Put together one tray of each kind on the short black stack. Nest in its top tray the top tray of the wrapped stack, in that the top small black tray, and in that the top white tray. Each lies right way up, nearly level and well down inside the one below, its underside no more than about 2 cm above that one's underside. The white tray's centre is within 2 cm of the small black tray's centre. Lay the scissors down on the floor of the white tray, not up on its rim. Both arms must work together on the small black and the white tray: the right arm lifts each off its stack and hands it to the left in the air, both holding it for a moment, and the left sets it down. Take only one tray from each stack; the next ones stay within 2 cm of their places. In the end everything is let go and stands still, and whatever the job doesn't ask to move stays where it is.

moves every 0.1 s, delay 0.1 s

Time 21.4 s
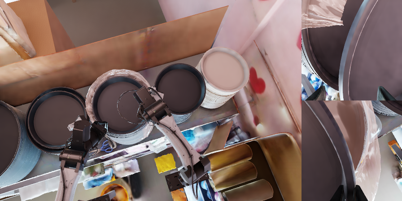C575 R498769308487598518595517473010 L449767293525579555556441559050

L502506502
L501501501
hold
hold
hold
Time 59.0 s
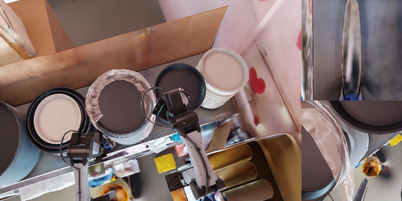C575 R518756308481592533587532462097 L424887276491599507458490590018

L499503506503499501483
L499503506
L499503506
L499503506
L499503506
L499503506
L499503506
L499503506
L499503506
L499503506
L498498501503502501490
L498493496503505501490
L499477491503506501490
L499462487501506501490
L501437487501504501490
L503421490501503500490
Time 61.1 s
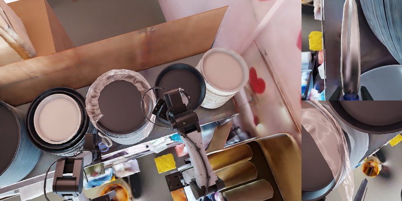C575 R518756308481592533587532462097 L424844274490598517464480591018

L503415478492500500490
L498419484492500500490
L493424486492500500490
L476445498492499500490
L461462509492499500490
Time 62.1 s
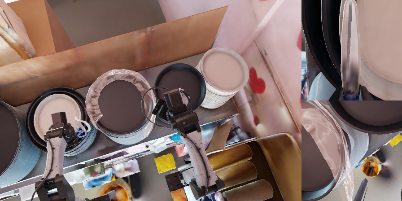C575 R518756308481592533587532462097 L399810291489599510458486590018

L443489544500502500490
L454500535
L464509528498501499490
L483521515497502499490
L493528509497502499490
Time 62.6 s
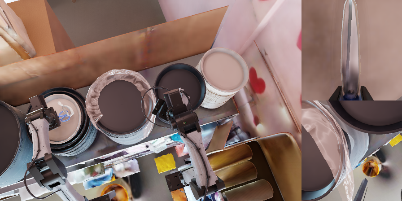C575 R518756308481592533587532462097 L377813310488599512458484589018

L500525502
L499519504
L500512503
L500508502
L501503501
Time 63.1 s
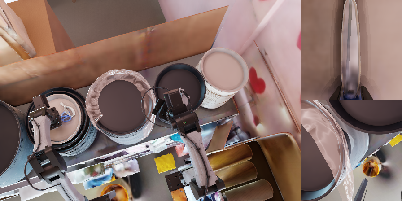C575 R518756308481592533587532462097 L376824311489599509459488590018

hold
L501497500
L501498499
L502497499
L502498499
L501498498
L500497498
L501498498
L501498498
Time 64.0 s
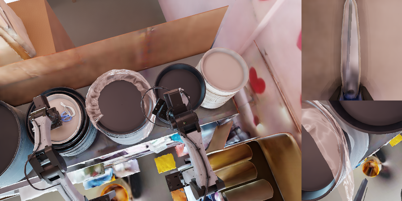C575 R518756308481592533587532462097 L376825312489599510459486590018

L501498498
L501498498
L501498498
L501498498500500500515
L501498498500500500515
L501498499500500500514
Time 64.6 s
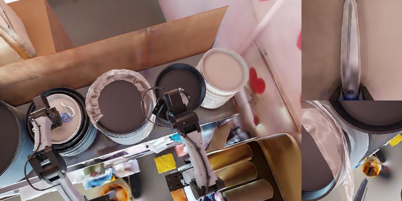C575 R518756308481592533587532462097 L376825312489599511459486590024

hold
hold
hold
L501486498
L503474496
L505453488
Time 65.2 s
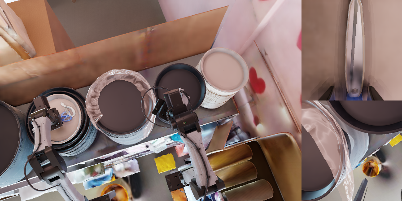C575 R518756308481592533587532462097 L377825310490599509459488590032

L505434485503499501500
L506422476505499502500
L508424466504500502500
L508444466
L505463471
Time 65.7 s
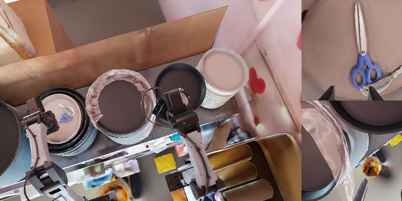C575 R518756308481592533587532462097 L381798299489599511459486590032

L501485484
L499497494
L497499500
L495498504
L495497505503499501500
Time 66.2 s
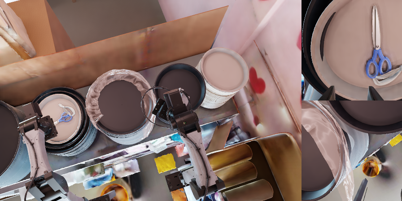C575 R518756308481592533587532462097 L383795294490599508459489591032

L495498505503499501500
L495497505503499501500
L495498505503499501500
L497498505
L498498504
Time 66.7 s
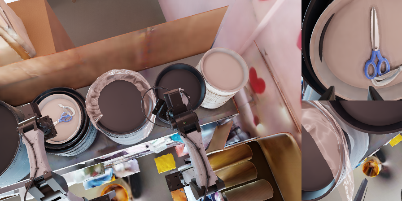C575 R518756308481592533587532462097 L382795294490599509459488590032

L499498503
L499498502
L500498501
hold
hold
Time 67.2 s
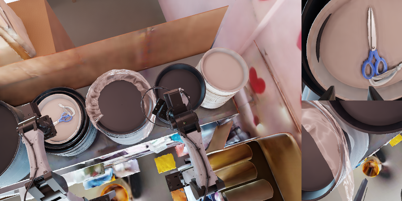C575 R518756308481592533587532462097 L382794295490599510459487590032

hold
hold
hold
hold
hold
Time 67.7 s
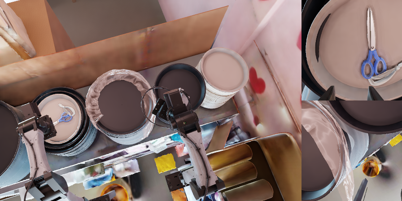C575 R518756308481592533587532462097 L381794295489599510459486590032

hold
hold
hold
hold
hold
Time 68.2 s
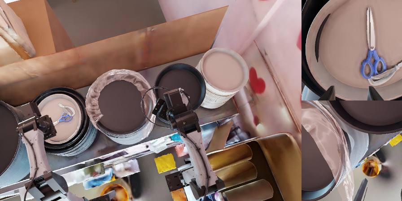C575 R518756308481592533587532462097 L381794295489599510459486590032

done
